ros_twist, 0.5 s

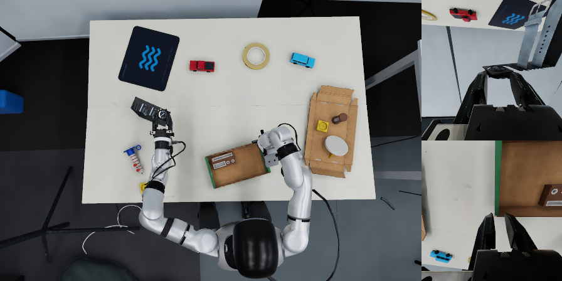R 325 -96 82, 0 -3 -100, -23 97 -3, 19. L 437 276 187, 98 -2 -18, 0 100 -6, 36. Camera 224 109 1222, 11 0 -99, -4 -100 0

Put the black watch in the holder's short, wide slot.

right_twist: {linear: {x: 0.000, y: 0.000, z: 0.000}, angular: {x: 0.00, y: 0.00, z: 0.00}}
right_gripper: {position: 0.018}
left_twist: {linear: {x: -0.001, y: 0.000, z: 0.052}, angular: {x: 0.00, y: 0.00, z: 0.00}}
left_gripper: {position: 0.000}
